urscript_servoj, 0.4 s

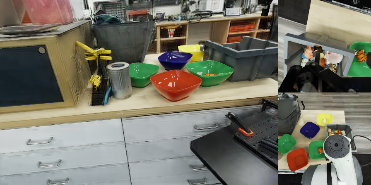R joints -11 -45 -9 -154 -18 116 -8, 310 -167 335, 5 -19 -98, 10 98 -19, 81. Camera -97 576 402, 81 -33 -49, -42 -91 -7
servoj([-0.2006, -0.7803, -0.1578, -2.6855, -0.3136, 2.0230, -0.1334])
rq_move(20)

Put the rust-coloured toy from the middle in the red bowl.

servoj([-0.2153, -0.4685, -0.2020, -2.5188, -0.2593, 2.1003, -0.0480])
rq_move(41)
